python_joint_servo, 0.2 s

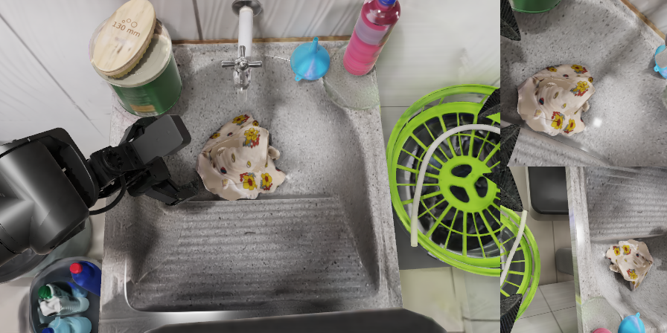R joints 1 -63 3 -103 -3 14 79, 374 -353 105, 3 47 -88, 100 -8 -1, 95. L joints -26 53 -54 -120 30 53 -9, 407 120 -1, 38 -41 -83, -87 -47 -16, 95. Camera 153 11 822, 27 -1 -96, -2 -100 0
right.servo_j([0.019, -1.107, 0.054, -1.802, -0.051, 0.248, 1.377])
right.gripper.move(0.095)
left.servo_j([-0.460, 0.921, -0.944, -2.086, 0.528, 0.921, -0.162])
left.gripper.move(0.095)

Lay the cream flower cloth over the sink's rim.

left.servo_j([-0.507, 0.850, -1.030, -1.945, 0.434, 0.850, -0.228])
left.gripper.move(0.094)
